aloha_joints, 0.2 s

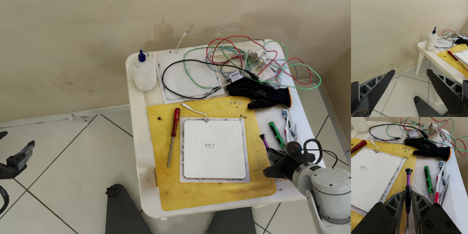R joints -126 -65 105 -122 11 47 21, 333 -281 53, 61 16 -77, 25 -97 0, 13. L joints 104 -73 -141 -113 16 36 -81, 364 410 208, 77 -28 -58, -37 -93 -3, 82. Camera 120 25 846, 40 -3 -92, -6 -100 0
[1.810, -1.281, -2.468, -1.974, 0.282, 0.630, -1.421, 1.00, -2.194, -1.136, 1.825, -2.122, 0.190, 0.816, 0.369, 0.16]

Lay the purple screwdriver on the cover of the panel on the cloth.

[1.810, -1.281, -2.468, -1.974, 0.282, 0.630, -1.421, 1.00, -2.117, -1.279, 1.710, -2.161, 0.138, 0.910, 0.214, 0.00]
